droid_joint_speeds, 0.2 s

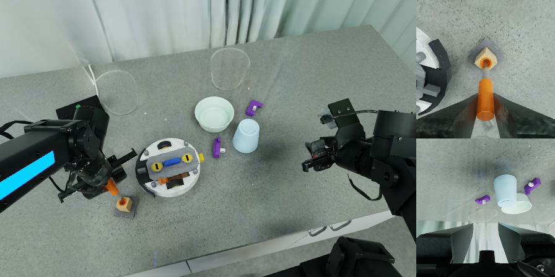R joints -25 45 28 -30 -22 -21, 248 -297 210, 71 7 -70, -10 100 0, 35. L joints -17 100 61 -44 -2 -37, 308 170 118, 8 1 -100, -35 94 -2, 18. Camera 28 15 713, 50 -15 -85, -26 -96 1

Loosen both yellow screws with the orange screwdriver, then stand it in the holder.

[0.00, 0.00, 0.00, 0.00, 0.00, 0.00, 0.57, -0.02, -0.04, 0.09, -0.30, 0.09, -0.01, 1.00]
